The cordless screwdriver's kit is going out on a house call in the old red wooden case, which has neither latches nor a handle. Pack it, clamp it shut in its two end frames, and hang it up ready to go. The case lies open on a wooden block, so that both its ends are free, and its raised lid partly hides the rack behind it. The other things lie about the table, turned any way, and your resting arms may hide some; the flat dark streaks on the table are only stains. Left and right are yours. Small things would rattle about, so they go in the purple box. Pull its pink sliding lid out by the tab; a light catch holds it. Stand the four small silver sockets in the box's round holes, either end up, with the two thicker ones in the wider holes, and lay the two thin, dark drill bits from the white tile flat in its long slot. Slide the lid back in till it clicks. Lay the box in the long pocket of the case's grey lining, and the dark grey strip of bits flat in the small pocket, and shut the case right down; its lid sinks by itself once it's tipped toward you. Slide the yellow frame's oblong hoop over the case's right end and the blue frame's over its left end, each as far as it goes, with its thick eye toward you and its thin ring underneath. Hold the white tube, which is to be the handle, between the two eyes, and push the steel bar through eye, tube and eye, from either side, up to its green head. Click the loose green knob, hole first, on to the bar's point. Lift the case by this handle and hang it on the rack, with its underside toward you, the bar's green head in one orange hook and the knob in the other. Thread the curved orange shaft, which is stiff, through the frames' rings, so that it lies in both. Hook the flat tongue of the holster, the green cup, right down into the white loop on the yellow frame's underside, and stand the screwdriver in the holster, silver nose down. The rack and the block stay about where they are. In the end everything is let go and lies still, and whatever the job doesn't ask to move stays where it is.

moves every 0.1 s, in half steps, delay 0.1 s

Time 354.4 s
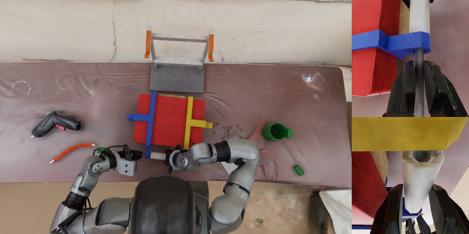C580 R490698244453588507491503400024e552653249 L470697246573566518491536407010e421659194

R492494502
R492494504
R494494504
R494494502
R494494504
R494494504
R494494502
R492494504
R494494504
R494494502
R494494504
R494494504
R494494504
R494494504
R494494504
R494494504
R494494504
R494494504
R494494504
R494494504
R494494502
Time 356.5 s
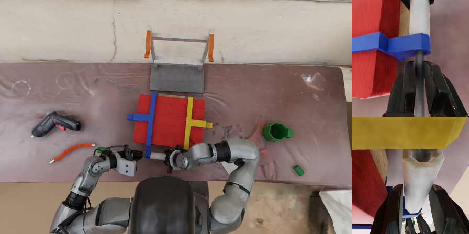C580 R489698244453588506491503400024e552653249 L470696246573566518491536407010e421659194

R494494502
R494494502 L498502500500500500522
R494496504 L498502500500500500522
R494496504 L498502500498500500517
R496496502 L496504500
R496496502 L494506500
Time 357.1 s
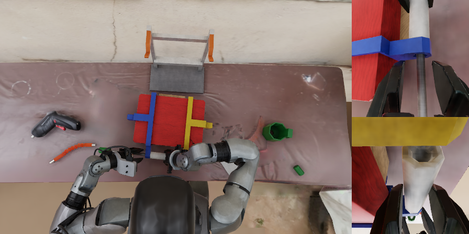C580 R489698245452588507491503400024e552653249 L471696246574565518490538408030e421659194

R496496502 L494508498
R496496502 L494506498
R496496502 L496506498
R496496502 L496506498
R496496502 L488486495
R496496502 L481466491496496504500
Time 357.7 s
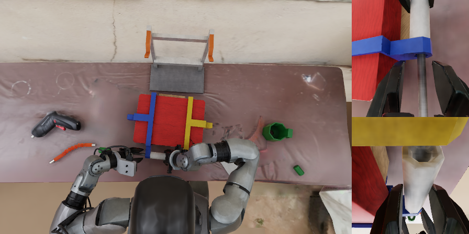C580 R489698245452588507491503400024e552653249 L471695246574565518490538408030e421659194

R496496502 L453466489500496502500
R496496502 L431476492504494498500
R496498500 L442490497506494496500
L438502500506494498505
L428514498506492500505
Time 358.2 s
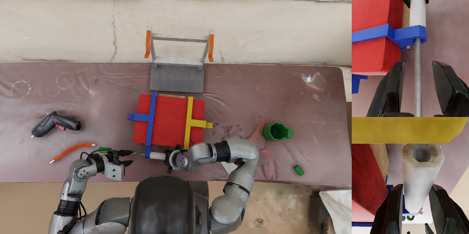C580 R489697245452588507492503400024e552653249 L462690244575563521492540409031e422657189

L416518497506490500500
L412516501506488506506
L412510507507488512505
L416508511507488516500
L442506507505492512500
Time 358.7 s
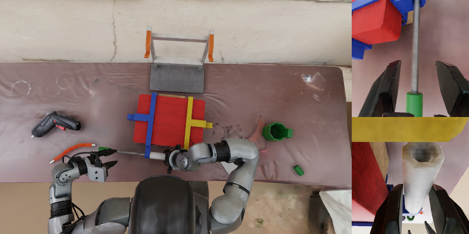C580 R489697245452588507492504400024e552653249 L446692245572564529495546411038e423658188

L452508507505494512505e489482511
L454512507503494512505e487480511
L454514505503494512500
L460514502501494510500
L468512502501496510500
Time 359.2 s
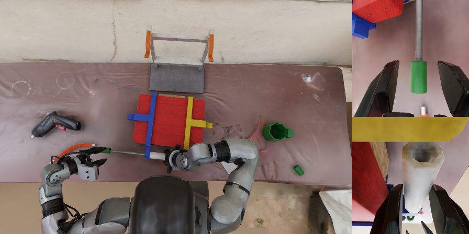C580 R489697245452588507492504400024e552653249 L437693247566567534493550414042e421656191

L472512502498496508500
L474512501498496508500
L476512499498496506500
L478512499498496506500e494490506
L478512499498496506500e494490506
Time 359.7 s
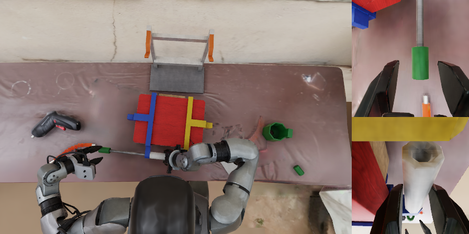C580 R489697245452587507492504400024e552653249 L433695248563569536492552415042e421657192

L478510499498496506500
L484510497498496504500
L488506499
L490504499
L490506499
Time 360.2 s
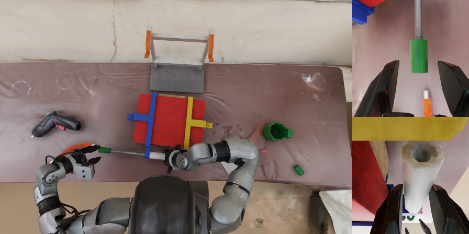C580 R489697245452587507492504400024e552653249 L431696248561570537491553416042e420656193

L492504498
L492504496
L492504496
L492504496
L492504496
L492504496
L490504497496496502500
L490506497496496502500
L492504498
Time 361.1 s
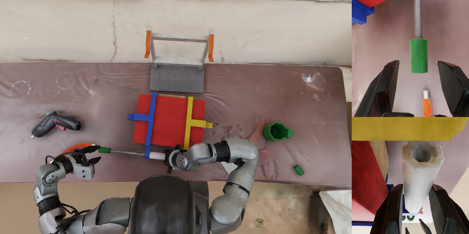C580 R489697245452587507492504400024e552653249 L431696248561570537491553416042e420656193

L492504498
L494502498
L494502498
L494502500
L494502500
L494502500
L494502498
L494502498
L494502498
L494502498
L494502498
L494502500
L496502500
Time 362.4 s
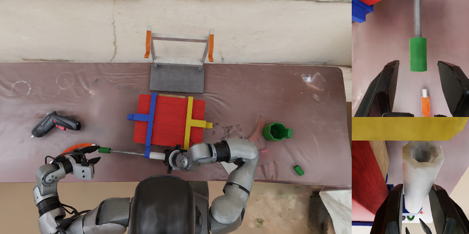C580 R489697245452587507492504400024e552653249 L431696248560571537491552415042e420656193

L496502500
hold
hold
hold
hold
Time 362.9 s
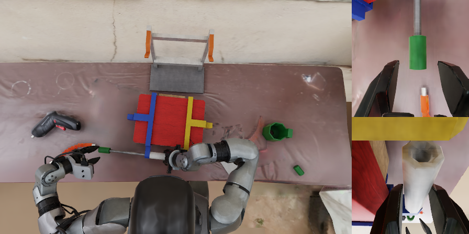C580 R489697245452587507492504400024e552653249 L430696248560571537492552415042e420656193

L506510504
L512516507500498498500
L514520507
L512516505
L510512505
L512512505
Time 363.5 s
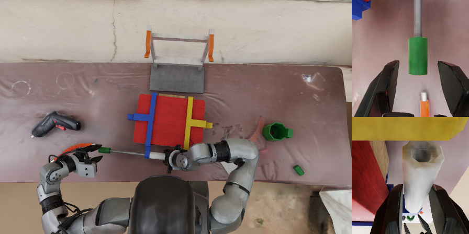C580 R489697245452587507492504400024e552653249 L432699249560571538492552415042e421658193

L512512505
L512512505
L510510505
L508508504
L506504502
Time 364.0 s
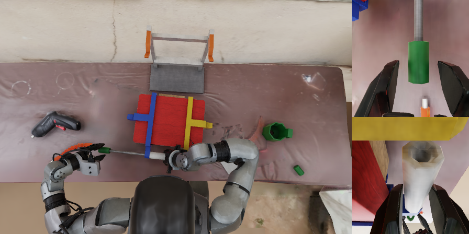C580 R489697245452587507492504400024e552653249 L433701250560571538493552415042e421660194

L504502500
L504500500
hold
hold
hold
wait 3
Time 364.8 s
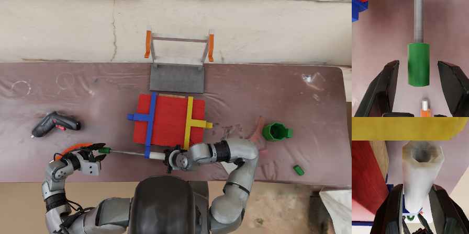C580 R489697245452587507492504400024e552653249 L434701250560571538493552415042e422660194

hold
L500500500500498500460
L500500500500498500460
L500500500500498500471
L500500500500500500478
